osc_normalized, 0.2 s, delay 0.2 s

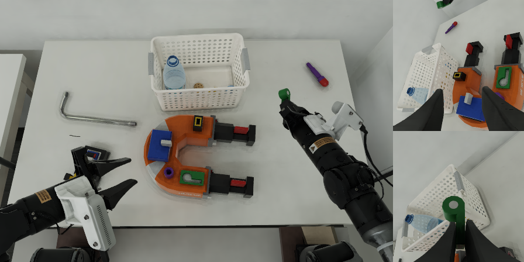R 314 -206 241, 87 23 -44, -16 -71 -69, 7. L 152 128 298, 51 -74 -43, -78 -19 -60, 35. Camera 2 5 856, 39 -1 -92, -1 -100 1

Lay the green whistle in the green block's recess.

[-0.240, 0.172, 0.135, 0.284, 0.055, 0.138, 1.00, 0.037, -0.072, -0.019, -0.008, -0.001, -0.001, 0.18]
